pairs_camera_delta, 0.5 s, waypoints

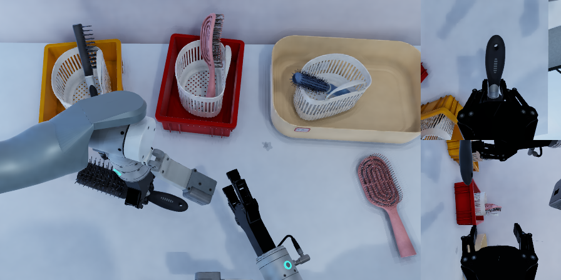R 39 83 746, -42 -82 39, 7 -46 -88, 71. L -124 101 767, -2 43 90, -31 86 -41, 23. Camera 852, 2 -43 -90

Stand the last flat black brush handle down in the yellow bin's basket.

R: position x=-16 y=+12 z=-4 rotation rx=+1.7 ry=+2.0 rz=-1.4 grip=+1 | L: position x=+30 y=-24 z=-5 rotation rx=+0.4 ry=-8.6 rz=-19.1 grip=-23
